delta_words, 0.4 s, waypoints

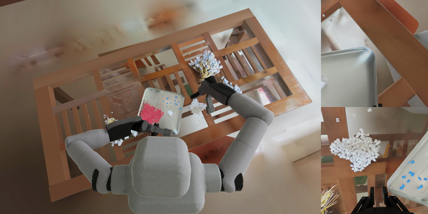R 217 1161 465, -22 97 10, -92 -18 -35, 15. L -18 1219 250, 40 92 7, -26 18 -95, 3. Camera 1274, -1 95 32, 100 1 0

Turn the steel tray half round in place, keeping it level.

R left 1 near 1 tipaway 0 open 1 L right 57 up 1 away 3 ccw 16 tipright 1 close 3
